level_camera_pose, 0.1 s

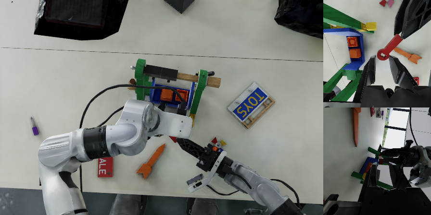R 48 746 97, -83 18 53, -25 -97 -5, 24. L 5 748 134, 27 96 5, -20 10 -97, 26. Camera 834, 0 97 24, 100 0 0
R512686274417518553475403495024 L501687283527596505480510403026

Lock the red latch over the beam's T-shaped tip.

R510688276418520554474404496024 L501687283527596504480510403000
